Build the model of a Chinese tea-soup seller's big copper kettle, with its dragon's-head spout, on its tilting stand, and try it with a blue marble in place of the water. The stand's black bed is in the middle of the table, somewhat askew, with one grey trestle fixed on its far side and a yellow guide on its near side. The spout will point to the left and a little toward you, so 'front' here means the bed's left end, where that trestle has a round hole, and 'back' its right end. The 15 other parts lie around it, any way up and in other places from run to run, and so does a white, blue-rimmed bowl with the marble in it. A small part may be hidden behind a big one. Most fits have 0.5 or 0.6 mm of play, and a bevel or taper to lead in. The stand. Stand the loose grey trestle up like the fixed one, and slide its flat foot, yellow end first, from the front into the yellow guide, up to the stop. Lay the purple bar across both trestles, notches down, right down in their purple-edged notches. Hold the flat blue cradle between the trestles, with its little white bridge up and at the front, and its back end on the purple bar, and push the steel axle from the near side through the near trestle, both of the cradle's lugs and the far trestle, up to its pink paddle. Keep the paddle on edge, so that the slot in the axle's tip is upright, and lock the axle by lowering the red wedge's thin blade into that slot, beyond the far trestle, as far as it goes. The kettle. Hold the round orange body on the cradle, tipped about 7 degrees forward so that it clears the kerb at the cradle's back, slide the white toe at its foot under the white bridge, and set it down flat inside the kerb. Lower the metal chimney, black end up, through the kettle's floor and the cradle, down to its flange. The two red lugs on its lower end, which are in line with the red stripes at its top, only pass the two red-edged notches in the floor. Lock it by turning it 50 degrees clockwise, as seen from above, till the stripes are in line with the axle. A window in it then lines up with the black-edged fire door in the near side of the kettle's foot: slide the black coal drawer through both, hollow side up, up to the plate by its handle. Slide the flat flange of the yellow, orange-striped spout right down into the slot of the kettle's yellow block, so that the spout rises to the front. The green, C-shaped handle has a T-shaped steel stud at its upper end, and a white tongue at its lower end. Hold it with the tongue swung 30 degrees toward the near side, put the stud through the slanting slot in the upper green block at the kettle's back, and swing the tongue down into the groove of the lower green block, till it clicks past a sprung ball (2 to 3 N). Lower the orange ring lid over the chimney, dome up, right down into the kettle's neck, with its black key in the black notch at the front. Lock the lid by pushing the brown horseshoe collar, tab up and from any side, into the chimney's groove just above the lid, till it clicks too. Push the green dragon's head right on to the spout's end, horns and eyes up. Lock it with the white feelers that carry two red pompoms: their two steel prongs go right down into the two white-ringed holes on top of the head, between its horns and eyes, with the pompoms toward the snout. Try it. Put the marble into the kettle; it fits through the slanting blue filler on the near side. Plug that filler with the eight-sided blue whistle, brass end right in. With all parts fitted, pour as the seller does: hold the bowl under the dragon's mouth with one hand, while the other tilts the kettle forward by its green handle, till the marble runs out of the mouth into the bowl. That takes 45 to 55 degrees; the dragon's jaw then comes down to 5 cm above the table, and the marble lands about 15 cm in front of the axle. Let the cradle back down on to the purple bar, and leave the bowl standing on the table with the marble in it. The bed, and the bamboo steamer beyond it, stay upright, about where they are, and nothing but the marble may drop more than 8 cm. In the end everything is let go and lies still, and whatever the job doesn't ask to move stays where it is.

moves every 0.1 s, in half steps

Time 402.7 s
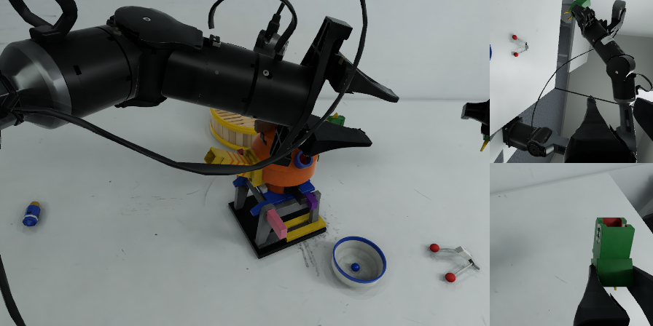C543 R601583360531570564593490465036 L531550320596529504528405512046

R474448492522460470490
R469450490519460469490
R466452487519458469490
R461454483519458469490
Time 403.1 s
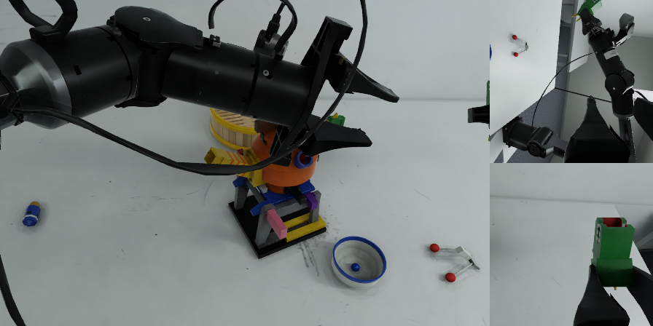C543 R597574357527558577596477484036 L531550320596529504528405512046

R458456480519458469490
R454460477520460471490
R452462476519460469490
R448464473521460469490
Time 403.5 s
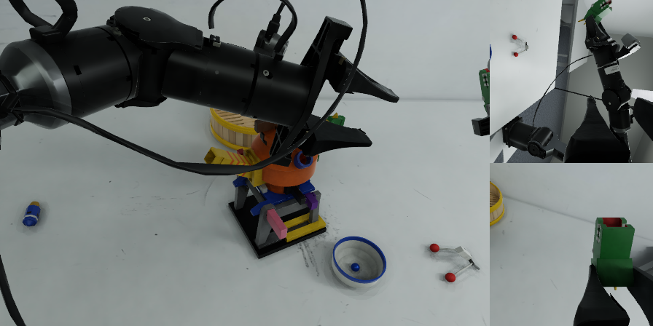C543 R592568353519548585593464499036 L531550320596529504528405512046

R447466471521462469490
R444468468521462469490
R442470465521462469490
R439476462523462468490
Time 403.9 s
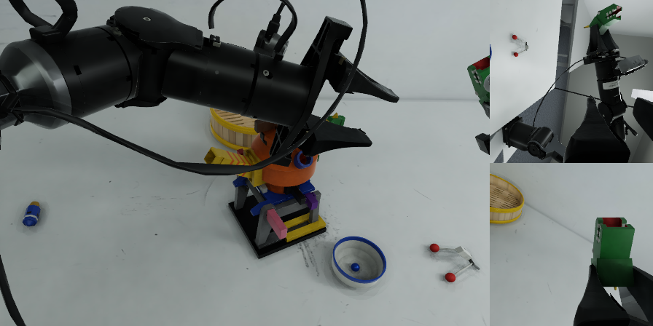C543 R583562347507535593582445515036 L531550320596529504528405512046

R438478460523464468490
R437480458523466469490
R438480456526468470490
R439482453527468472490
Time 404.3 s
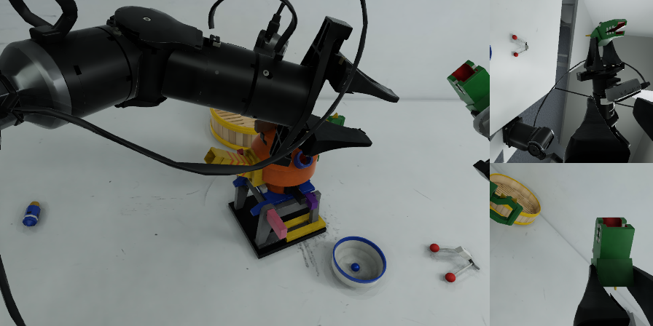C543 R574559339494524597566428522036 L531550320596529504528405512046

R439482453527468472490
R440484450527468472490
R437486448529468471490
R437492449527470472490
